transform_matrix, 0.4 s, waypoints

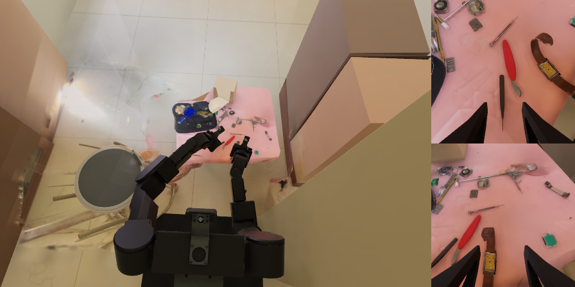R 532 -173 97, 75 -15 -64, -26 -96 -8, 50. L 564 -40 78, 36 -48 -80, -79 -61 0, 39. Camera -5 -33 1332, 41 0 -91, 5 -100 2
right matrix: 0.608 -0.261 0.750 0.532 -0.229 -0.962 -0.149 -0.173 0.760 -0.081 -0.645 0.097; gripper: 0.050
left matrix: 0.489 -0.793 0.363 0.564 -0.635 -0.609 -0.476 -0.040 0.599 0.002 -0.801 0.078; gripper: 0.039

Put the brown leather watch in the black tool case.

right matrix: 0.452 -0.313 0.836 0.539 -0.314 -0.932 -0.179 -0.275 0.835 -0.181 -0.519 0.178
left matrix: 0.486 -0.792 0.369 0.566 -0.630 -0.610 -0.480 -0.037 0.605 0.001 -0.796 0.081; gripper: 0.040
